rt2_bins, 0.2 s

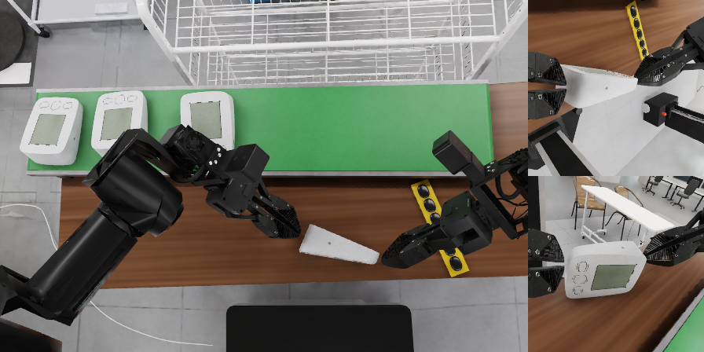R 314 -129 126, -36 73 -57, 59 -30 -75, 4. L 361 28 121, -48 -64 -61, -87 41 26, 4. Camera 309 -12 905, 19 11 -98, -2 -99 -12

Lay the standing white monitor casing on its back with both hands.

0 131 135 129 128 128 128 245 124 121 129 129 129 128 247
